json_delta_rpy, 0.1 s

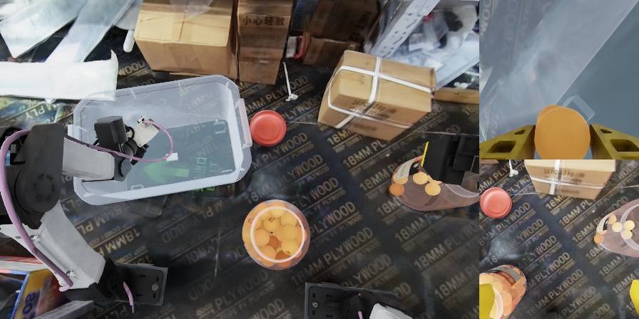R 276 -322 481, 45 -2 -89, -2 -100 1, 94. L 389 354 93, 60 21 -77, -47 -68 -56, 38. Camera 142 0 844, 26 3 -96, 10 -100 0

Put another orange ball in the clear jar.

{"left": {"position": {"x": -0.4, "y": -0.2, "z": -0.3}, "grip": 0.37}}
